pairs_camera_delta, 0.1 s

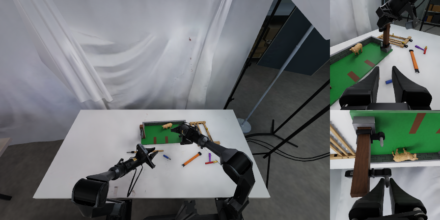R 109 120 955, -14 -5 99, -99 5 -14, 8. L -63 253 854, 72 -24 65, 64 57 -51, 23. Camera 967, -1 -66 -75

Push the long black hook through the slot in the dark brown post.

R: position x=+8 y=-1 z=+2 rotation rx=-0.6 ry=+0.3 rz=-1.2 grip=-3 | L: position x=+0 y=+0 z=+0 rotation rx=+0.0 ry=+0.1 rz=+0.0 grip=-1
